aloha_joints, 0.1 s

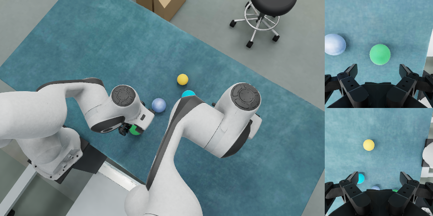R joints 1 -41 0 -153 1 113 45, 333 -246 314, 1 2 -100, -100 0 -1, 85. L joints -21 -21 -28 -171 -20 151 14, 226 36 114, 0 0 -100, -100 -2 0, 85. Camera 60 -202 1264, 23 14 -96, 54 -84 0
[-0.374, -0.367, -0.488, -2.985, -0.348, 2.632, 0.244, 1.00, 0.014, -0.708, -0.006, -2.669, 0.014, 1.965, 0.785, 1.00]

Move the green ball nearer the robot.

[-0.370, -0.335, -0.507, -2.981, -0.342, 2.659, 0.225, 1.00, 0.014, -0.708, -0.006, -2.669, 0.014, 1.965, 0.785, 1.00]
